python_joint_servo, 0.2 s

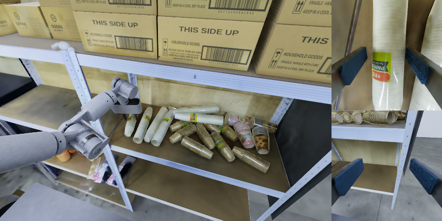R joints -138 65 83 -107 32 -20 -17, 303 -333 -29, 95 17 -27, 18 -98 0, 77. L joints -142 -91 109 -46 -4 79 -31, 672 441 41, 32 9 -94, 28 -96 0, 62. Torso joints 408. Base. Head 17 39. Camera 56 15 684, 74 24 -63, 31 -95 0
right.servo_j([-2.402, 1.130, 1.440, -1.863, 0.562, -0.344, -0.288])
right.gripper.move(0.077)
left.servo_j([-2.474, -1.588, 1.895, -0.801, -0.071, 1.387, -0.537])
left.gripper.move(0.062)
torso.move(0.408)
base.move(0.000, 0.000, 0.000)
head.move(0.300, 0.680)

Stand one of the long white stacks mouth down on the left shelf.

right.gripper.move(0.076)
left.servo_j([-2.470, -1.589, 1.897, -0.787, -0.071, 1.365, -0.537])
left.gripper.move(0.059)
head.move(0.297, 0.680)
